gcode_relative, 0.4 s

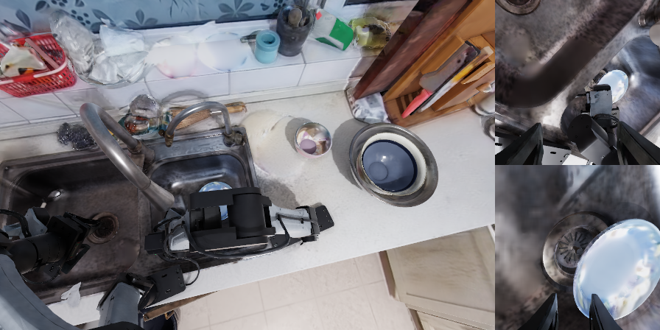R 145 53 73, 36 -21 -91, 67 -62 41, 27. L 161 279 316, 21 -29 -93, 59 -72 36, 59. Camera -1 -2 907, 31 -20 -93, -37 -93 7

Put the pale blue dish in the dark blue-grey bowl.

T1 G91 G1 X-2.9 Y-10.3 Z-2.7 A-2.4 B0.7 C0.2 S28.5
T2 G91 G1 X0.0 Y0.0 Z0.0 A0.0 B0.0 C0.0 S59.9
